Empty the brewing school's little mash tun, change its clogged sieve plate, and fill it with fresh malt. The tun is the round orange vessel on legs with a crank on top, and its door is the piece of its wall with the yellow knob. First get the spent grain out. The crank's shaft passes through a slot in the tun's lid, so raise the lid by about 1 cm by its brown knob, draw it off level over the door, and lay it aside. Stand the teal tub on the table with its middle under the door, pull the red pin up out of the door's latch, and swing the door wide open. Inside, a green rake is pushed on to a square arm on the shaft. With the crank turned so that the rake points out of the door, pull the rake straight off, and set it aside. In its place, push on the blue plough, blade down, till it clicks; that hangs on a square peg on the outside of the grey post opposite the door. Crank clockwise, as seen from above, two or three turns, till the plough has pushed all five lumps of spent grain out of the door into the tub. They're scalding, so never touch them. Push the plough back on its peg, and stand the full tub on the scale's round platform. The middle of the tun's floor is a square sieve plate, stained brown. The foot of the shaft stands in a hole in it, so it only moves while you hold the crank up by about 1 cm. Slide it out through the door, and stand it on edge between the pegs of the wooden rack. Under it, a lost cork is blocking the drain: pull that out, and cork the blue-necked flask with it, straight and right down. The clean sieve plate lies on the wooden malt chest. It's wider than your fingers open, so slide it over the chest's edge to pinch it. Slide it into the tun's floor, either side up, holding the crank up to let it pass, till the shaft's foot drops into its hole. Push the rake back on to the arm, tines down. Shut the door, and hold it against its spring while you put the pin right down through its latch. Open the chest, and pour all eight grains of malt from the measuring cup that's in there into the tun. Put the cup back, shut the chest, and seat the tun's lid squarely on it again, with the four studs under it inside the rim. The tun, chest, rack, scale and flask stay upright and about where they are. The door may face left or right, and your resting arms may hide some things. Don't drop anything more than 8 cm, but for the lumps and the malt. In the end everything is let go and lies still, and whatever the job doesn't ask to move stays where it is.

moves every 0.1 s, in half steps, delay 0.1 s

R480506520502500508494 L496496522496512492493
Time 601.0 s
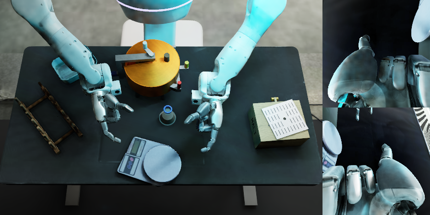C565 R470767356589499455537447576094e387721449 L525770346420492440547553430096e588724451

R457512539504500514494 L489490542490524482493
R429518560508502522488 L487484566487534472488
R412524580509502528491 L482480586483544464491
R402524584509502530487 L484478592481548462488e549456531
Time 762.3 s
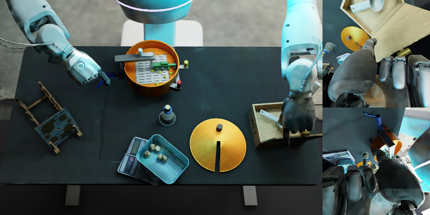C565 R445757393521597511447501585035e370689465 L598756348520598500508498400047e600687453

L498494592
L498508592504500500500
L498522590
L496538586
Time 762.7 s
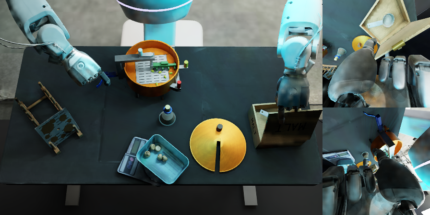C565 R445757393521597511447501585035e370689465 L596757368520598502507501400047e610687468

L496550580502498500500
L498564570
L499572562504500500500
L497572546
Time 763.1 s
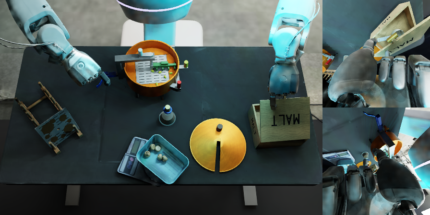C565 R445757393521597511447501585035e370689465 L596771383520598504508502400047e613689478

L497568530
L498554520
L500540512502500500500
L500520504
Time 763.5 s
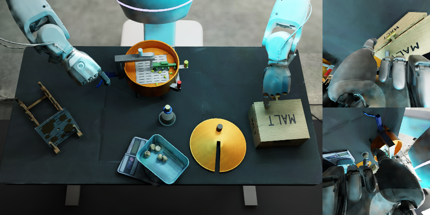C565 R445757393521597511447501585035e370689465 L595783388520598505508503400047e613691478

L500504500
hold
hold
L500480500
L500460500
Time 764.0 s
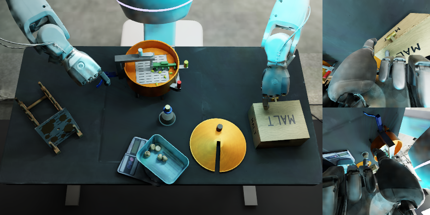C565 R445757393521597511447501585035e370689465 L595781388520598505508504400047e613691478

L476476487494488516500
L453496475485476528500
L429508464479466540496
L411516456475458549500
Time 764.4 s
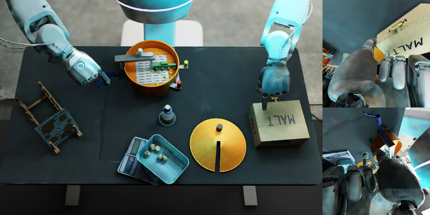C565 R445757393521597511447501585035e370689465 L586778382499600496526497403047e613692476

L405524454475454551495
L403528454475454551500
L407532454477454550500
L409534456477456548500
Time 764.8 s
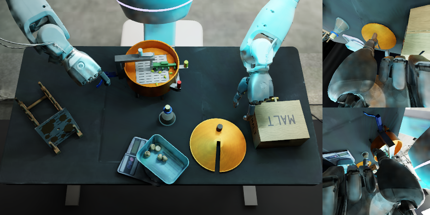C565 R445757393521597511447501585035e370689465 L566783371466589470560496420042e608699467

L429530468483466536500
L450526479489476524500
L476512489494488512500
L492504500
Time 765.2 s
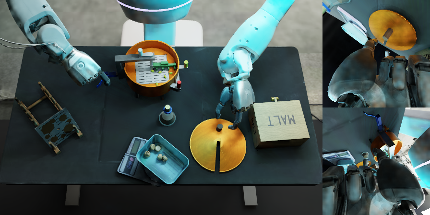C565 R445757393521597511447501585035e370689465 L555788366457578454575502434042e603707458

hold
hold
L496520496
L492542490
L488548492
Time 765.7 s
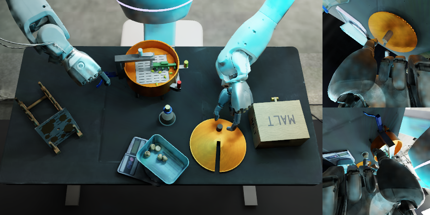C565 R445757393521597511447501585035e370689465 L555792365457578454575502434042e601709457

L488544492
L492524496500500500460
L496504500500500500460
L500500500500500498486
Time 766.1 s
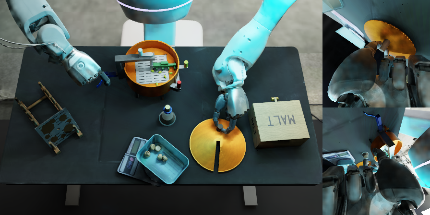C565 R445757393521597511447501585035e370689465 L553798364457578454575502434016e598713454

L500502500502500500486
L500500500502500500486
hold
hold
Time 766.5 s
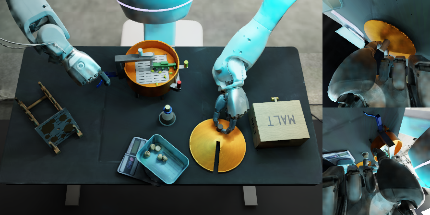C565 R445757393521597511447501585035e370689465 L553798364458578454575502434016e598712454

hold
L500476502
L500452502
L504426522498518500490
L505414548498536500490
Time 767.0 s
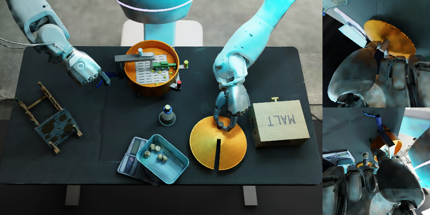C565 R445757393521597511447501585035e370689465 L552789367455578458570503429016e602707459

L513406560498544500490
L511402566498548500490
L508406572498550500490
L504410578500552500490
